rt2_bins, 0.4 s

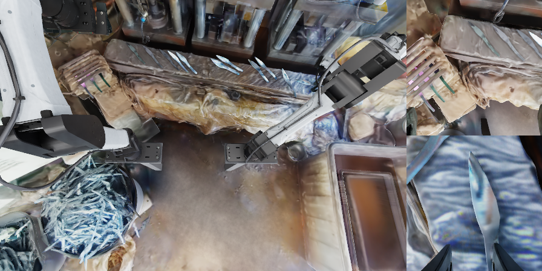R 265 -498 594, 14 35 -92, 85 -52 -6, 34. L 273 278 831, 50 2 -87, 1 -100 -1, 98. Camera -136 -4 1216, 29 -5 -96, 0 -100 5

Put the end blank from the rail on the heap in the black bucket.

0 128 129 120 128 128 128 166 128 128 128 128 128 128 0
